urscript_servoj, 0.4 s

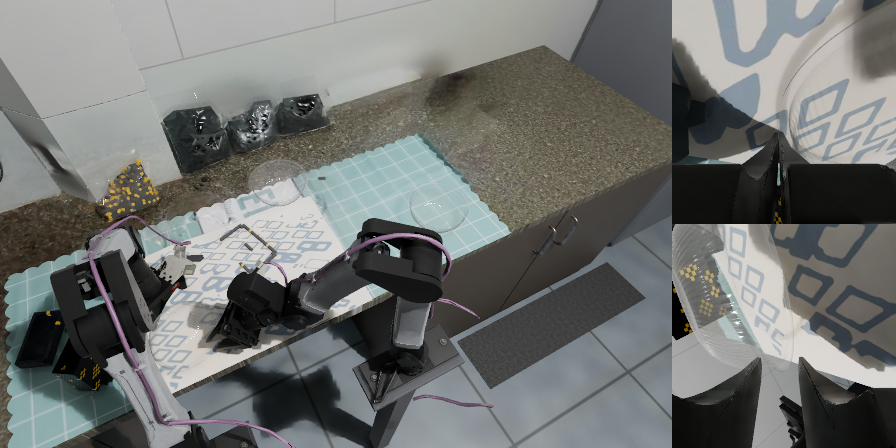R joints 54 93 37 16 0 91, 209 123 56, 45 62 -64, -39 -51 -76, 28. L joints -1 120 84 -64 5 58, 328 244 17, -16 -8 -98, -84 -52 17, 0. Camera -218 61 901, 55 -28 -79, -45 -89 0
servoj([0.9505, 1.6296, 0.6483, 0.2833, 0.0039, 1.5951]) # right
rq_move(172) # right
servoj([-0.0126, 2.0878, 1.4702, -1.1095, 0.0794, 1.0192]) # left
rq_move(255) # left

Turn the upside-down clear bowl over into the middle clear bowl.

servoj([0.9438, 1.6456, 0.4861, 0.7309, 0.0472, 1.5905]) # right
servoj([-0.0075, 2.0947, 1.4515, -1.1359, 0.1322, 1.0029]) # left
